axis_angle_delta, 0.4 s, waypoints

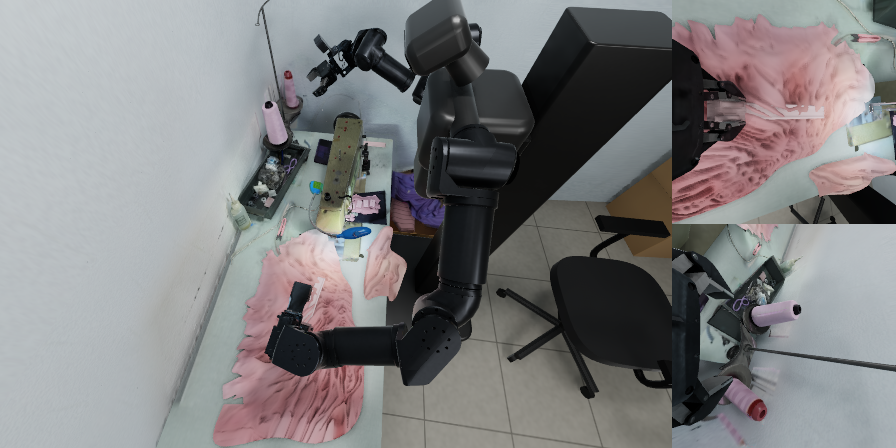R 462 -434 272, 76 31 -57, 37 -93 0, 107. L 336 459 72, -6 -30 -95, -99 16 1, 32. Camera 207 638 955, 7 -53 -84, -99 -13 0

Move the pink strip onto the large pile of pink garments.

left position: 0.3 0.7 -0.5; rotation: -0.77 -0.40 -0.49 0.4; gripper: 1.4
